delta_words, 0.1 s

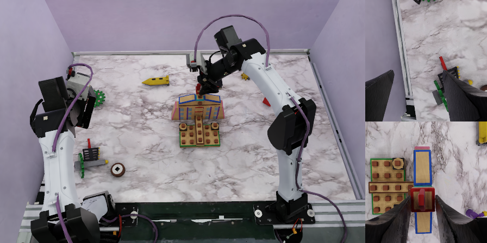R 67 747 564, -72 70 0, -5 -5 100, 31. L -350 722 439, -18 71 68, 93 34 -10, 65. Camera 944, 0 87 50, 100 0 0

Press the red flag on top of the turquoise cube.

R right 1 down 10 away 1 tipnear 1 cw 1 tipright 1 close 31 L right 0 tipaway 0 open 1
